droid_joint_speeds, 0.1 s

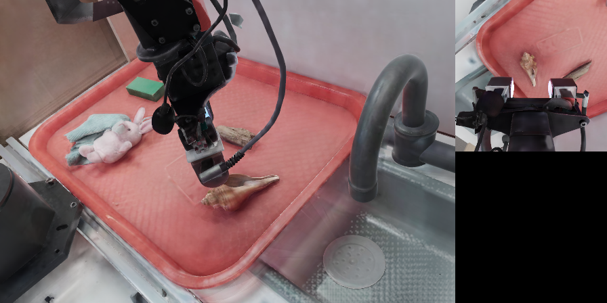R joints -35 -8 37 0 57 -6, 199 -141 99, 5 -3 -100, 49 87 0, 46. Camera 77 -397 333, 35 65 -67, 72 -65 -24

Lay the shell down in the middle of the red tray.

[-0.04, 0.26, 0.08, -0.01, -0.34, -0.03, 0.00]
